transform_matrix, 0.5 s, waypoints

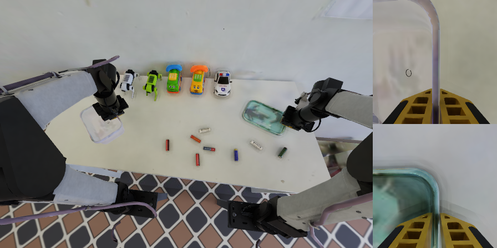R 360 -385 15, 23 -11 -97, -44 -90 0, 7. L 311 343 75, 8 31 -95, 69 -70 -17, 2. Camera 56 4 563, 43 7 -90, 10 -99 -3
right matrix: 0.867 -0.441 0.230 0.360 -0.427 -0.897 -0.110 -0.385 0.255 -0.003 -0.967 0.015; gripper: 0.007
left matrix: 0.716 0.694 0.076 0.311 0.646 -0.699 0.307 0.343 0.266 -0.170 -0.949 0.075; gripper: 0.002

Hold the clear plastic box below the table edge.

right matrix: 0.867 -0.441 0.231 0.360 -0.427 -0.898 -0.109 -0.385 0.255 -0.004 -0.967 0.015; gripper: 0.000
left matrix: 0.703 0.698 0.133 0.320 0.637 -0.702 0.319 0.345 0.316 -0.140 -0.938 0.108; gripper: 0.000
